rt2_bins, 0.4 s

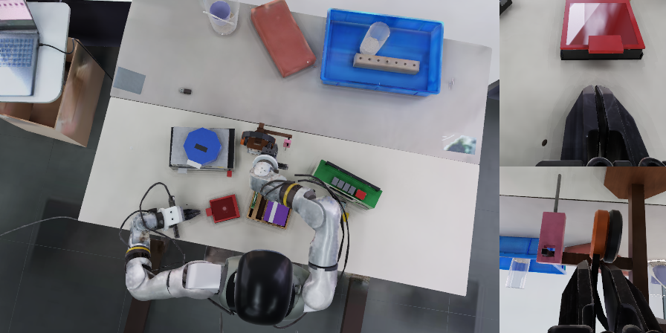R 377 10 127, 71 -13 -69, 8 99 -10, 7. L 160 207 12, 33 -84 -43, -93 -37 0, 0. Camera 106 41 1333, 16 2 -99, 14 -99 0

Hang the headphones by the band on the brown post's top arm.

0 130 128 123 128 128 128 255 128 128 128 128 128 128 255
